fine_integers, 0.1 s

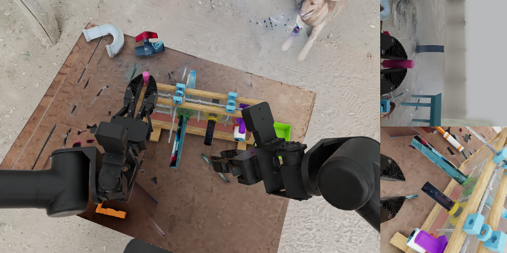R 392 25 105, 15 56 -82, 74 -61 -28, 23. L 464 240 221, 99 17 -1, 17 -99 0, 13. Camera 151 5 845, 37 15 -92, 37 -93 0
39242,2469,10475,-23991,-10212,-5077,2300,46395,23965,22150,-21453,-1802,-21203,1313

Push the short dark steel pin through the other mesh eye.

38241,1251,7832,-24244,-12140,-5185,2428,46398,23965,22151,-21449,-1812,-21201,0
